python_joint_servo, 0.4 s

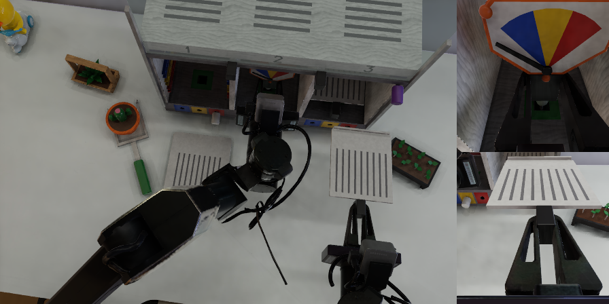R joints 58 91 -18 -52 -53 17, 269 -148 142, 98 5 -20, 5 -100 0, 14. L joints -45 138 -75 -56 48 -6, 484 22 99, 99 5 -10, 5 -100 0, 26. Camera 147 42 855, 25 4 -97, 16 -99 0
right.servo_j([1.017, 1.583, -0.320, -0.903, -0.926, 0.297])
right.gripper.move(0.014)
left.servo_j([-0.784, 2.403, -1.302, -0.977, 0.829, -0.100])
left.gripper.move(0.026)

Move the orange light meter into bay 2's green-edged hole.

right.gripper.move(0.000)
left.servo_j([-0.782, 2.425, -1.294, -1.005, 0.827, -0.100])
left.gripper.move(0.000)
